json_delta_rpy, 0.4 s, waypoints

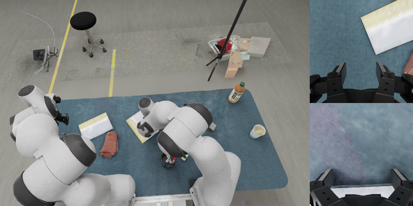R 451 13 11, 9 -16 -98, -86 -51 0, 84. L 381 550 234, 0 0 -100, 3 -100 0, 45. Camera -108 28 1192, 52 -2 -85, -7 -100 -2

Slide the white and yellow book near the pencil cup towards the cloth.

{"right": {"position": {"x": -2.2, "y": 0.2, "z": 4.3}, "rotation": {"roll": 0.6, "pitch": 0.4, "yaw": -0.3}}, "left": {"position": {"x": -0.2, "y": -0.1, "z": 0.0}, "grip": 0.54}}
